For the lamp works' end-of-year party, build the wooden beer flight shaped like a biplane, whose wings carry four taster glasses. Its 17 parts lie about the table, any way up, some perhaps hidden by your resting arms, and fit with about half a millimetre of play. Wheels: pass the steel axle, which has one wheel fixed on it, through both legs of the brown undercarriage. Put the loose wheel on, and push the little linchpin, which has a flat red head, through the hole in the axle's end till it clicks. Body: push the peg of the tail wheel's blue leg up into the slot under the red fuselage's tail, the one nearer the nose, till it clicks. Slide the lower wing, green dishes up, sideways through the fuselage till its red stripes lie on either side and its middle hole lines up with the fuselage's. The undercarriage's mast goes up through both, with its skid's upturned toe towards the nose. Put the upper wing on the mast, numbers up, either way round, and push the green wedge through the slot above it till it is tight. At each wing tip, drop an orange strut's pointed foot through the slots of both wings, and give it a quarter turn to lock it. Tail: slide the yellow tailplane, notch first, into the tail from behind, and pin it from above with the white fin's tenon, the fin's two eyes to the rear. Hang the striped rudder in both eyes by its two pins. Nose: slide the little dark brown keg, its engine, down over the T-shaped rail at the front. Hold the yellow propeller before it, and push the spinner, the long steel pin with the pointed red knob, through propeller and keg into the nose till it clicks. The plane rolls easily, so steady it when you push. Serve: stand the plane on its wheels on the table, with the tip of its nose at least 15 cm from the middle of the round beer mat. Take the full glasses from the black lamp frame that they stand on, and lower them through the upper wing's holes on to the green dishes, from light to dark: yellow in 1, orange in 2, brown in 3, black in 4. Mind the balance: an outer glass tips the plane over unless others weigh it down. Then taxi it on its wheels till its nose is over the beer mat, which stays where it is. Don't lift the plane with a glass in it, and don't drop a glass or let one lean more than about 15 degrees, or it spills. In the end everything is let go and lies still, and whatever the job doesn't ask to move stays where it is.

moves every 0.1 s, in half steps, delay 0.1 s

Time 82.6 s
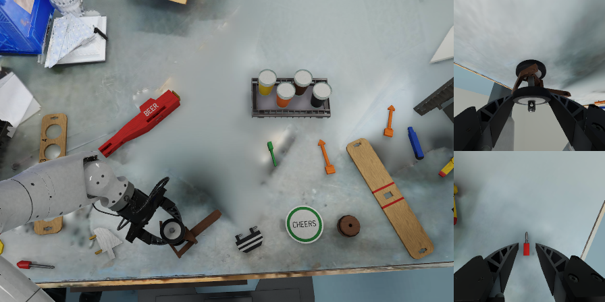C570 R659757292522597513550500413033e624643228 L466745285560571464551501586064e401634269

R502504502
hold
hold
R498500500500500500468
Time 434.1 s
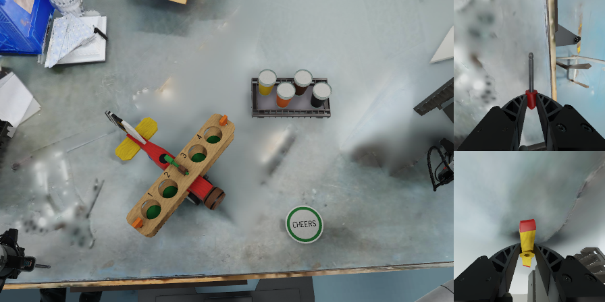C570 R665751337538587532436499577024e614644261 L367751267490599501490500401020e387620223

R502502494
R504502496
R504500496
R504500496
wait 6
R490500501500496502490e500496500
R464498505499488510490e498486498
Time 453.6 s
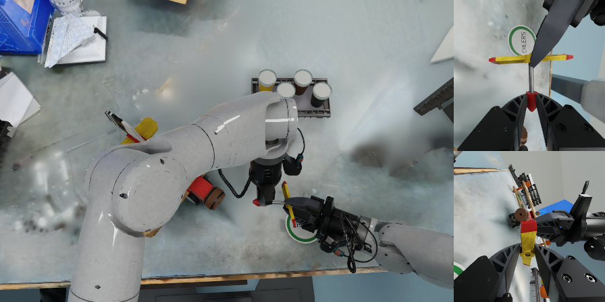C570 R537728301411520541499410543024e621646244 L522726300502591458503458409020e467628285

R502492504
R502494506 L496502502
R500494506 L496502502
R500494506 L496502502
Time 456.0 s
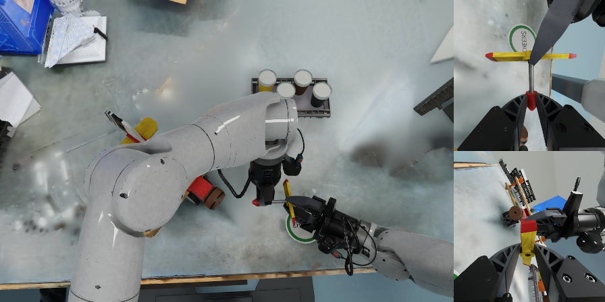C570 R537727302413515547508410542024e623649241 L521727300501591458503458409020e467628285

R494502496
R494502496
R494502498
R492502497
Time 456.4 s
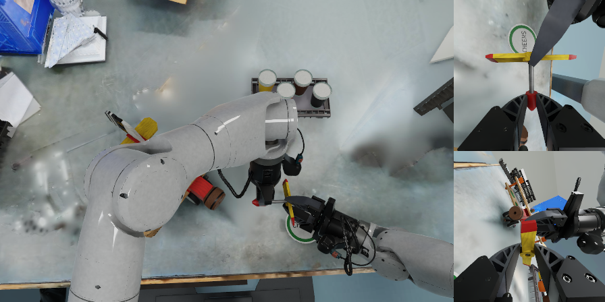C570 R536727302413515547508410542024e623649241 L521727300501591458504458409020e467628285

R492502495
R492502495 L504498498
R492500495 L504498498
R492500495 L504498496
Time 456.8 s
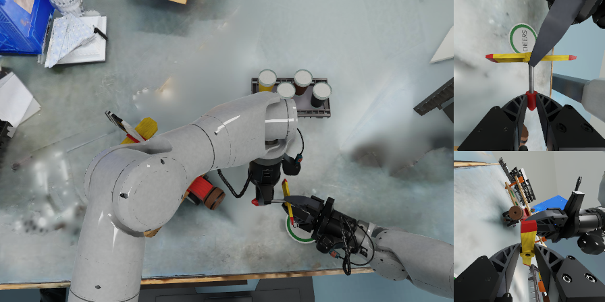C570 R536727302414515548508410542024e623650240 L520727300501591458504458409020e467628285

R494500494 L504498496
R494500494 L504498496
R494500494 L506498496
R494500494 L504498496
R494500494 L504498496
R494500494 L504498496
R494500494 L504498496
R494500494 L504498496
R494500494 L504498496
R494500494 L506498496
R494500496 L506498496
R494502494 L506498498
R494502494 L506498496
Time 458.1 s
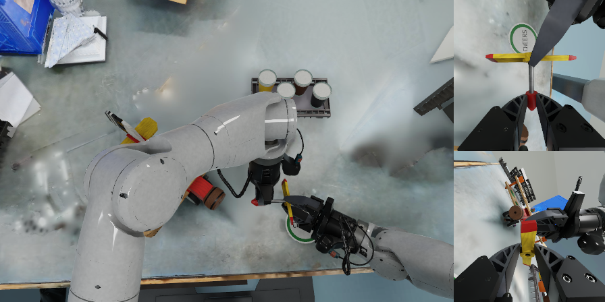C570 R536727302414515548508410542024e623650240 L520727300501591458504458409020e466628285

R494502494 L506498496
R496504494 L504498498
R496506494 L504498498
R496506494 L504498498
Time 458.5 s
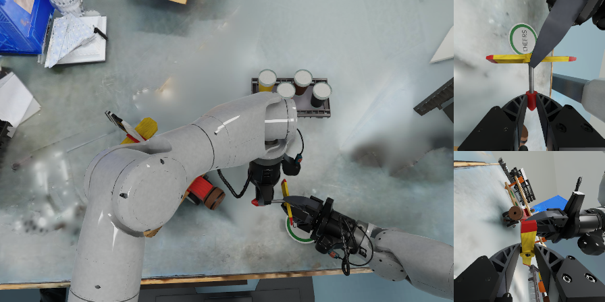C570 R535727302413515548508410542024e623651240 L520727300501591458504458409020e466628285

R496506494 L506498498
R498506494 L506498498
R498504494 L506498498
R498504494 L506496498
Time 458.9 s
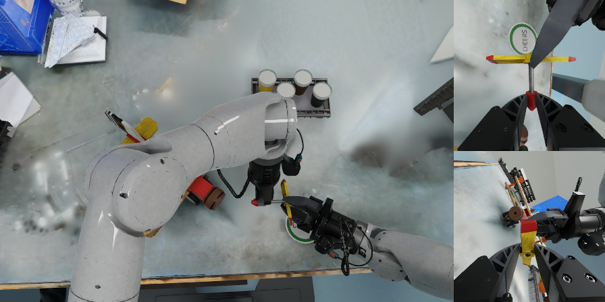C570 R535727302413515548508410542024e623652239 L520727300501591458504458409020e466628285

R498504494 L506496498
R498504494 L504498498
R498504494 L504498498
R498504494 L504498498
R498504494 L504498498
R498504496 L504498500
R498504496 L504496500
R498504496 L504498498
R498504494 L504498498
R496502496500498496490 L504498500
R496500498500498494490 L504498500
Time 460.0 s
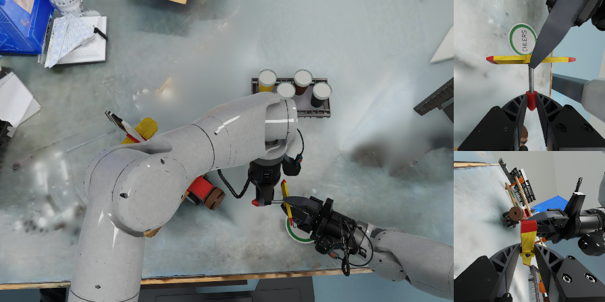C570 R535727301413515548507409542024e623650240 L521727300501591458504458409020e467628285

R496500498498496494490 L504498498
R500500500499496492490
R498500500500498494490
R496500500
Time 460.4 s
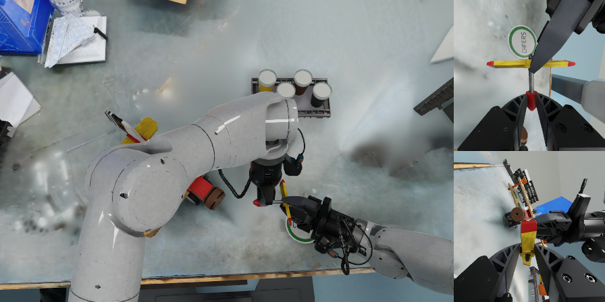C570 R534727301413519545502409542024e622647242 L521727300502591458503458409020e467628285

R494502500
R494502502
R494500502
R494500502
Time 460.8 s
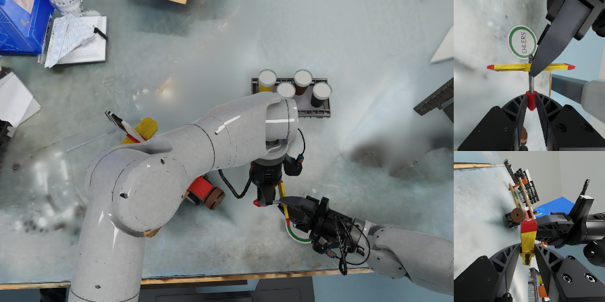C570 R533727301413519545502409542024e622648242 L521727300502591458503458409020e467628285

R498502500
hold
hold
hold
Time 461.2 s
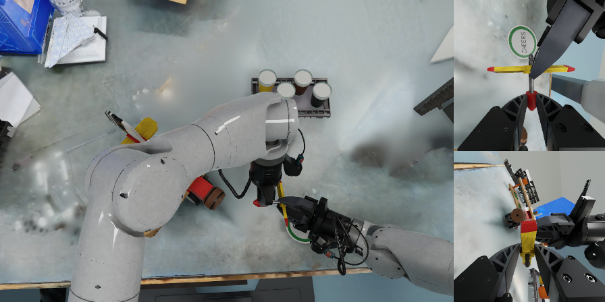C570 R533727301413519545502409542024e622648242 L521727300502591458503458409020e467628285

R498502502
R494500502
R494500502
R494500500
R494500500
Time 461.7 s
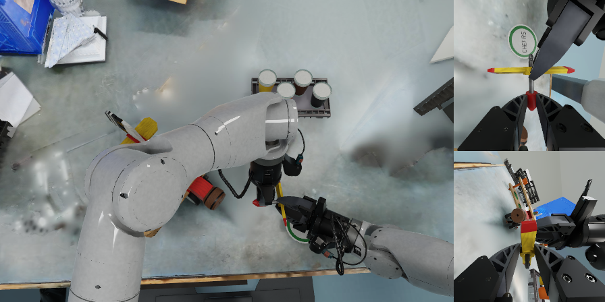C570 R532727301413519546502409542024e622649241 L521727300502591458503458409020e467628285

R492500499
R492500499
R492500499
R492500499
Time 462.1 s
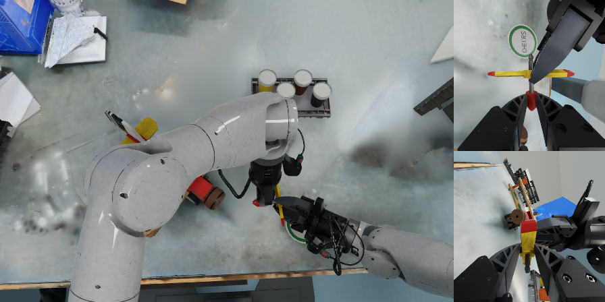C570 R530727301413519546502409542024e623650241 L521727300502591458503458409020e467628285

R494500502
R494500502
R494500500
R496500500
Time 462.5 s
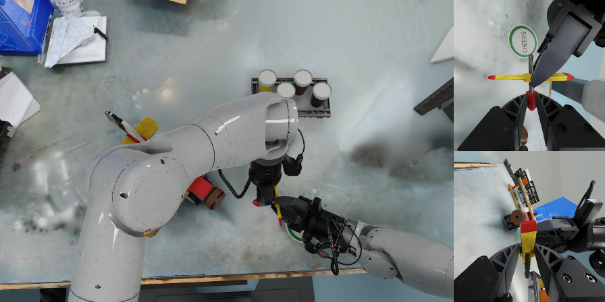C570 R529727301413519546502409542024e623652240 L521727300502591458503458409020e467628285

hold
hold
hold
R500500500500500500514
R500500500500500500513
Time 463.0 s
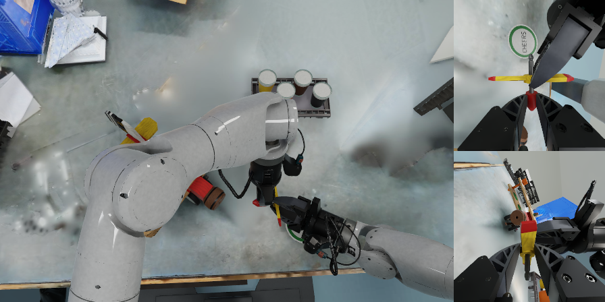C570 R529727301413519546502409542025e623652239 L521727300502591458503458409020e467628285

R500500500500500500511
L493502508
L495502508
L496502506
R509498493 L496502506
R519496489 L496502506
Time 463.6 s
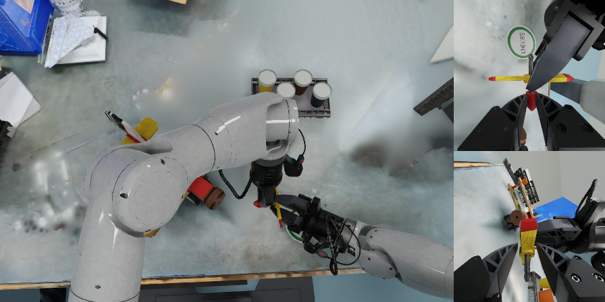C570 R529726301413518546503409542036e623650240 L522727299502590457503457410020e467628285

R523498486 L498502506
R523500486 L498500504
R517502489
R515500491
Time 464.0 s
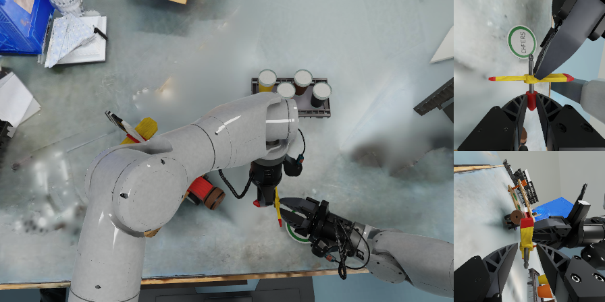C570 R533725299413519546503409542036e621645244 L521727299502590457503457410020e467628285

R517498491
R517500489
R517500491
R515500491
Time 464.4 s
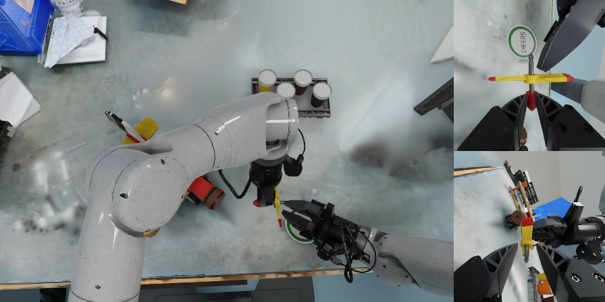C570 R536725297413518546503409542036e620641245 L521727299502591458503458409020e467628285

R513500493
R513500493
R510500495
R508500497500500500524
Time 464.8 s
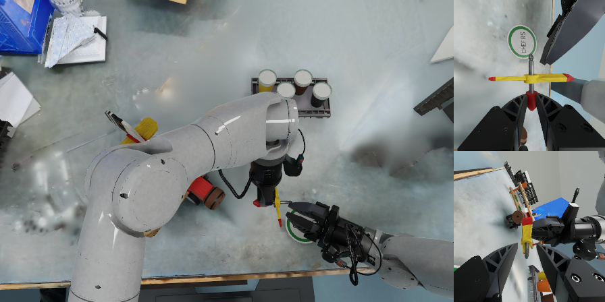C570 R538724296413519546503409542036e620639246 L521727299502591458503458409020e467628285

R508500497500500500524
R510500495500498498513
R508500495
R508500497
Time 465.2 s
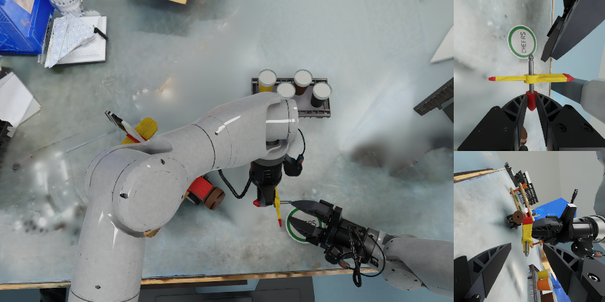C570 R540724295413519545502409542059e619638247 L521727299502591458503458409020e467628285

R508500497
R506500496
R506500496
R506500496
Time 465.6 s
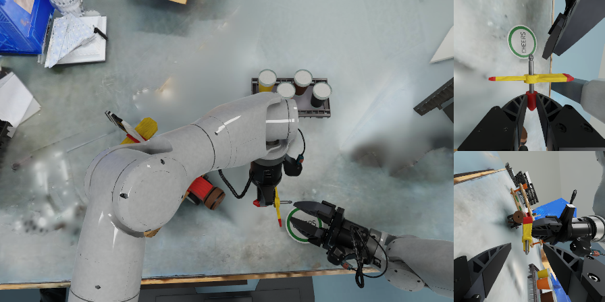C570 R541724295413519545502409542059e619637247 L521727299502591458503458409020e467628285

R508500497
R508500497
R508500497
R508500497
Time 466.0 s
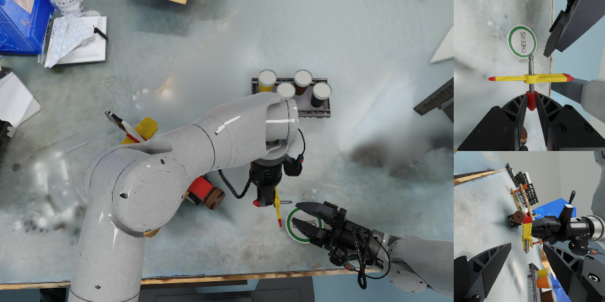C570 R542724294413519545502409542059e618636247 L521727299502591458503458409020e467628285

R508500497
R506500496
hold
hold
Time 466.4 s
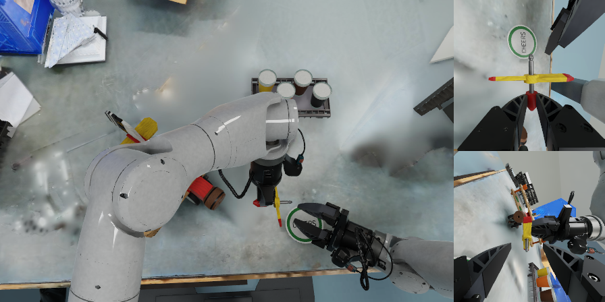C570 R543723294413519545502409542059e618636247 L521727299502591458503458409020e467628285

hold
L498502502e500500500
L496506506504508498490e500500500
L493508510508518497490e498498500
L491510511512526497490e498496498
L489512517516534495490e498494498
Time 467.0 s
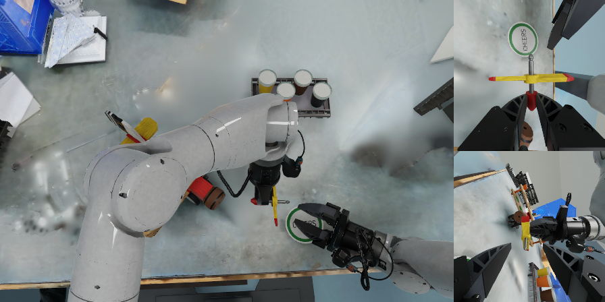C570 R543724294413519545502409542059e618636247 L519729302498593463492463407020e466627285

L491512519519542493490e496492498
L492512522519550493490e496492498
L498510522519556491490e496490496
L503508520519562491490e496488496
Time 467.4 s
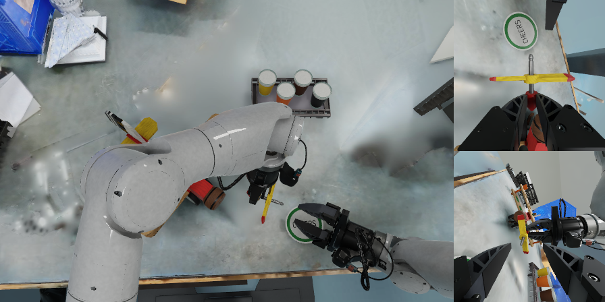C570 R543724294413519545502409542059e618636247 L518732307493598479457478412020e466625284

L507504517519568491490e494486496
L515500511519572489490e492486495
L520496505517576491490e492484495
L520494495513578493490e494486494
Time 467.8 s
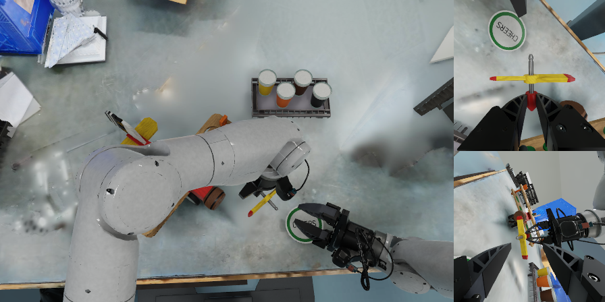C570 R543724294413519545502409542059e618636247 L520732311493600498417493445020e465623283

L521494487510580495490e494486494
L519492479508582499490e494486494
L516490471506582500490e494486494
L512488467504582504490e494486494
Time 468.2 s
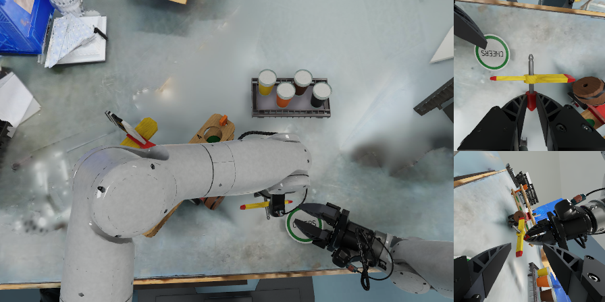C570 R543724294413519545502409542059e618636247 L524731307497600507400497503020e463620282

L502488466503578508490e494486494
L498490466503574508490e494488494
L490490465503572512490e492488493
L484488469503566514490e494488494
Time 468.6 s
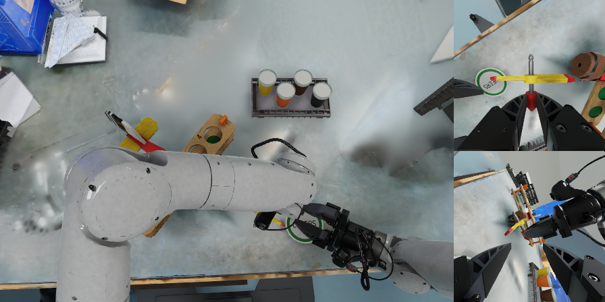C570 R543724294413519545502409542059e618636247 L523729301495599513418489556020e462618281

L482488473501558516490e494490494
L477488480503552516490e496490496
L479490487503546514490e496492496
L481490491503538514490e496492496
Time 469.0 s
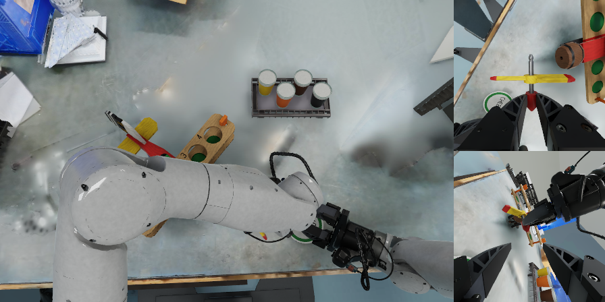C570 R543724294413519545502409542059e618636247 L519726296489598518448480583020e461616280

L484490493503530512490e498494498
L488492495503520508490e498496498
L492496497502512506490e500498498
L496498498500506504490e500500500
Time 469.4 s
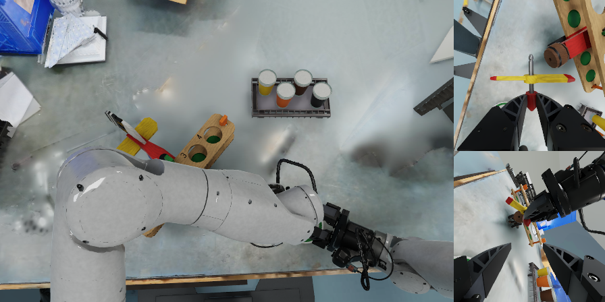C570 R543724294413519545502409542059e618636247 L516725296486597522463475589020e461615280

hold
hold
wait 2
L502500500e500500500
L504502504502504498490e498500500
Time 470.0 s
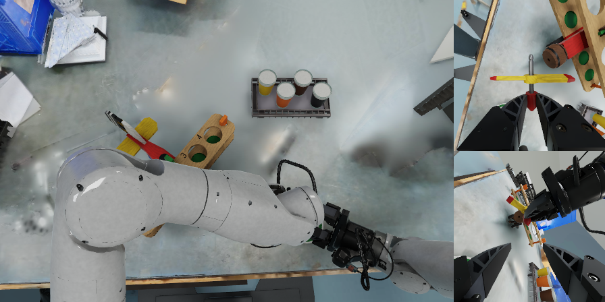C570 R543724294413519545502409542059e618636247 L516725296485597522464475590020e461615280

L503506508504508496490e496500502
L503508508504510496490e494500502
L505508510504514494490e492500501
L507510511504518494490e490500501
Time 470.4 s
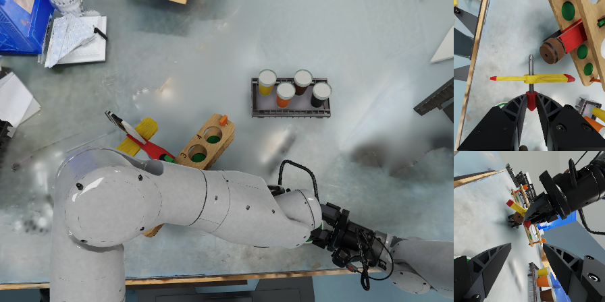C570 R543724294413519545502409542059e618636247 L518726298491596526471472592020e460615280

L505512512504520494490e490500501
L505512510504524494490e488500501
L504514506502528496490e486500503
L504514500502530496490e486500503
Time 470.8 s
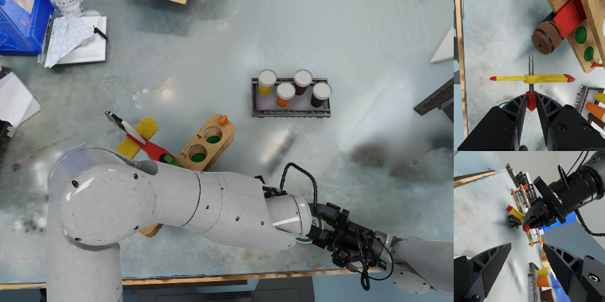C570 R543724294413519545502409542059e618636247 L520728300500595530488470595020e458615280

L502514496502532496490e486500503
L501516492500534498490e486500501
L497516488500534500490e486502501
L491516485500534502490e486502503
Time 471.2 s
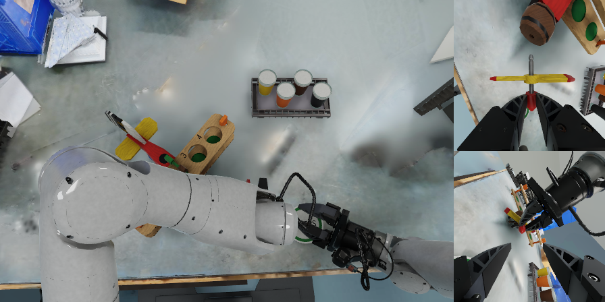C570 R543724294413519545502409542059e618636247 L521731299509595530511469594020e455615280

L487518479500536504490e486502501
L485518479500534506490e488502501
L482518477498532506490e488502501
L479516479497530508490e486500501
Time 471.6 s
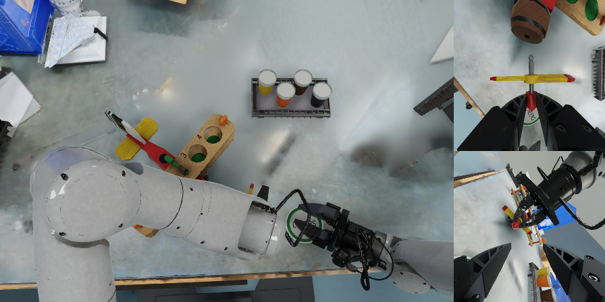C570 R543724294413519545502409542059e618636247 L518734295513595527536470588020e453615281

L477514480497528508490e488500501
L479512483497526508490e490500501
L479510485499522508490e490500501
L483508487500516506490e492500499
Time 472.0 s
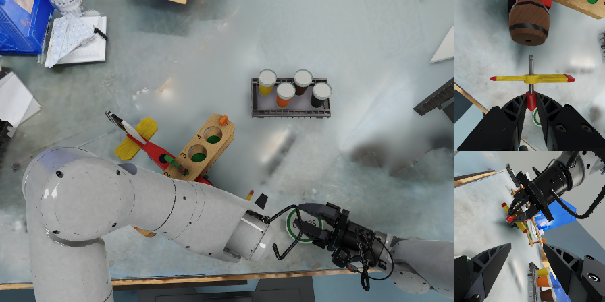C570 R543724294413519545502409542059e618636247 L514737291512596525554473579020e451615281

L485508489498512504490e494500500
L490504493500508502490e494500500
L494502498e498500500
hold
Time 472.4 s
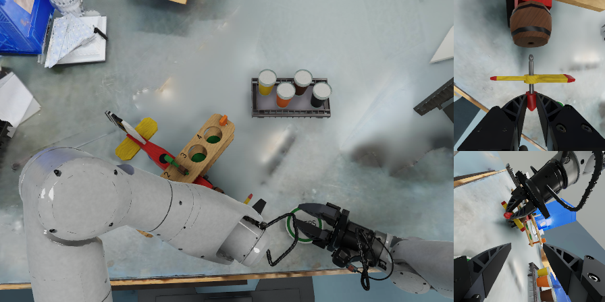C570 R543724294413519545502409542059e618636247 L512738290512596524560474576020e450615281

hold
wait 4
R500500502502498500500e500500502
R500496506506492494500e495494508
R499492512515482489500e489484515
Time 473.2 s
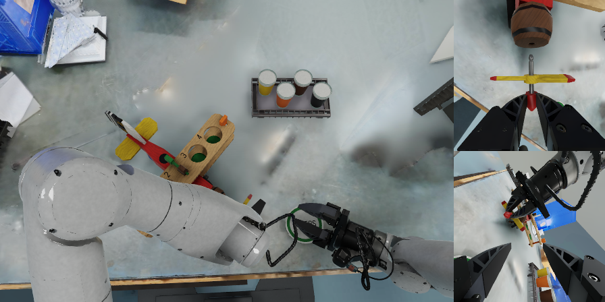C570 R543723294412519544500408540059e617635249 L512738290512596524560474576020e450615281

R497486518525470482500e482478525
R495486520534462478500e476474534
R492484524538454475500e469470542
R490484525540446473500e463468548
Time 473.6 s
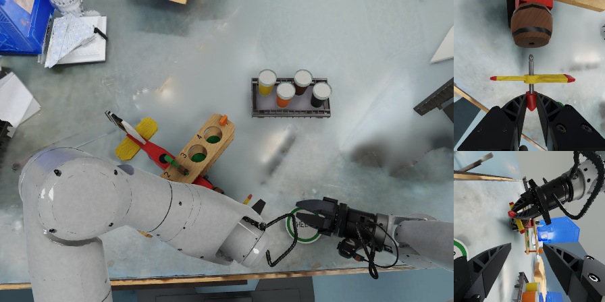C570 R542721297406526524478404516059e613630255 L512738290512596524560474576020e450615281

R486484531544438471500e454468551
R480486531546432469500e448468557
R474486534546428469500e440470558
R469488538546424469500e432474559
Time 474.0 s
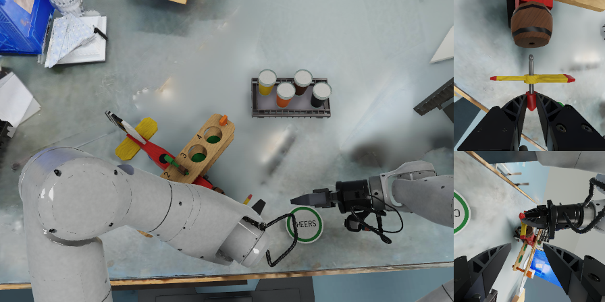C570 R539718302411544489460413470059e602624265 L512738290512596524560474576020e450615281

R463490542544422471500e428480559
R453490545544422473500e422486557
R445490548542424475500e420490553
R436488550540426477500e416496550
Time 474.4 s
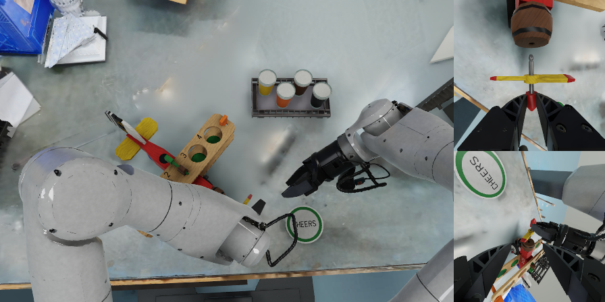C570 R531717310438569463474437426059e587620276 L512738290512596524560474576020e450615281

R428488549537430481500e417500544
R421486547535434484500e419506539
R417486542531440486500e424508533
R415484536529448490500e430510527
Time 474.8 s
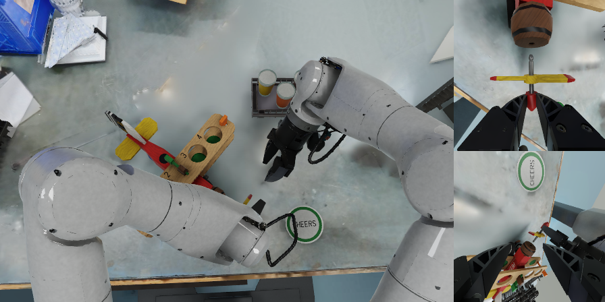C570 R518714320469586460508460408059e572620284 L512738290512596524560474576020e450615281

R418486530524456494500e438510520
R424486523520464495500e447512516
R437488516516472497500e457510511
R451490511512480499500e469506508
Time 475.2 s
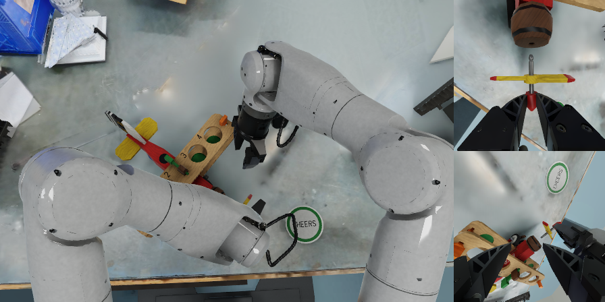C570 R504711325483593468531474408059e561622288 L512738290512596524560474576020e450615281

R470496506506488500500e482506505
R486498499e492504501
R496500498
hold
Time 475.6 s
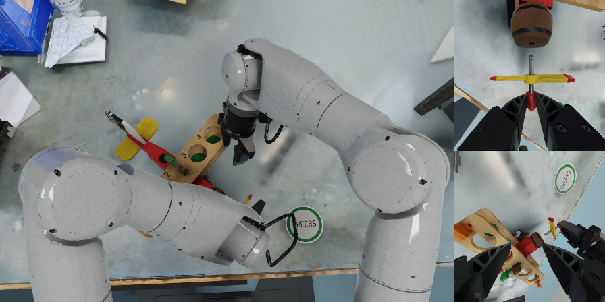C570 R500711326485594470535477409059e557623288 L512738290512596524560474576020e450615281

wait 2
R496504502502496500500e496502502
R489514511510484497500e488508505
R478524525520470495500e475516508
R464528532526458496500e465522512
R455528537528452496500e459526511
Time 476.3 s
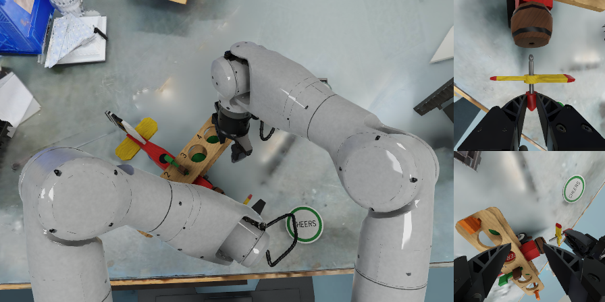C570 R497715331494598481553487416059e553625290 L512738290512596524560474576020e450615281

R445526534528452496500e457528509
R446520530526456498500e461526507
R450514521518464499500e470522506
R467508514510478499500e480516503
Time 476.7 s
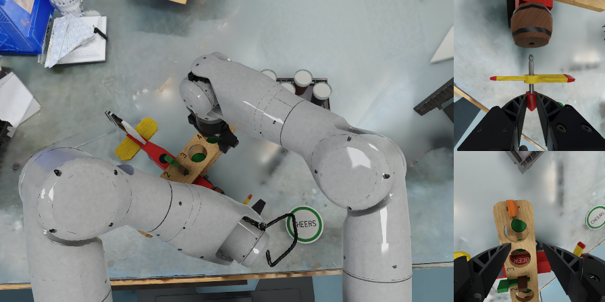C570 R488719337500600498577499436059e547629291 L512738290512596524560474576020e450615281

R484504505504492500500e490506501
R496500502
hold
hold
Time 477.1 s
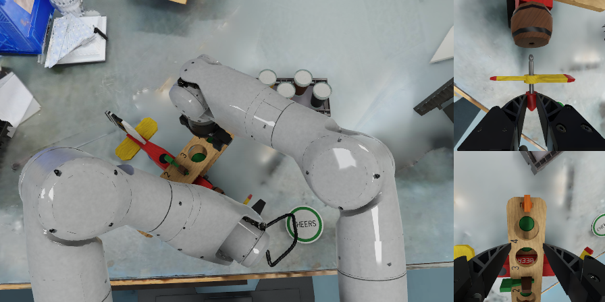C570 R486720338500600499579500439059e545631291 L512738290512596524560474576020e450615281

hold
R502504502500500500531
R502508502500500500531
R502510500500500500518
R502512500
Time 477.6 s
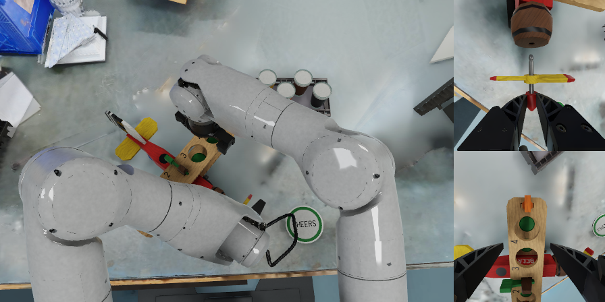C570 R486720338500600500579500439089e545631292 L512738290512596524560474576020e450615281

R502512500
R502512500
R502512500
R502512500
